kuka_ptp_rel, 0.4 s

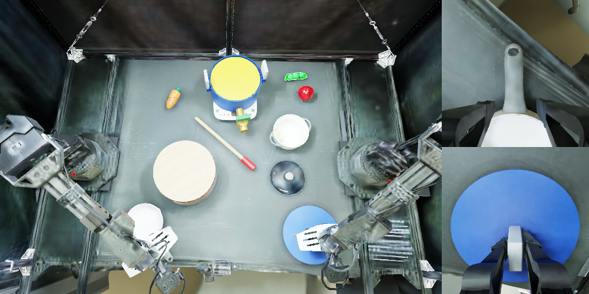R joints 47 2 39 -1 48 -52, -212 -266 29, -1 0 -100, 19 -98 0, 16. L joints -44 12 18 0 59 4, -257 202 61, 0 0 -100, -64 77 -1, 42. Camera -211 12 924, 29 1 -96, 2 -100 0

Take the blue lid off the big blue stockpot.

R: PTP_REL {A1 -0.01, A2 1.64, A3 0.79, A4 -0.06, A5 -2.43, A6 0.06}
R: GRIP(0.0)
L: GRIP(43.7)
